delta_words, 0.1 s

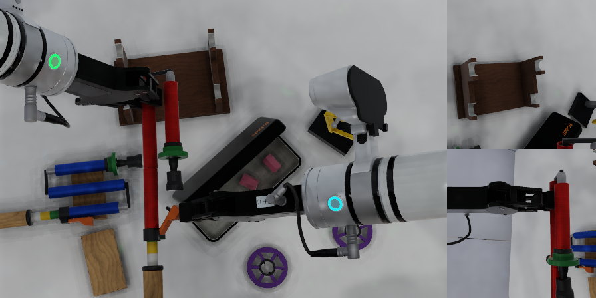R -35 712 123, -86 51 0, 50 86 9, 0. L -83 717 246, 49 87 9, 87 -50 0, 15. Camera 924, 0 97 26, 100 0 0

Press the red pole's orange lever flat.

R left 8 down 3 away 4 tipaway 0 L right 1 tipaway 0 close 15
